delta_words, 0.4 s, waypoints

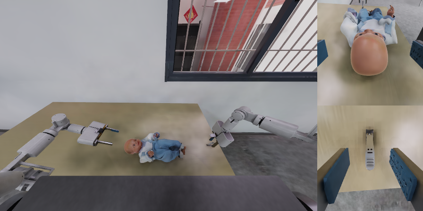R 427 689 360, -9 100 1, 9 0 100, 46. L -321 571 344, 94 32 -6, -4 -6 -100, 94. Base. Camera 739, 0 64 77, 100 1 0

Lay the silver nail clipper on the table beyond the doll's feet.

R right 1 down 28 near 1 tipaway 0 open 1 L right 0 tipaway 0 B500500500
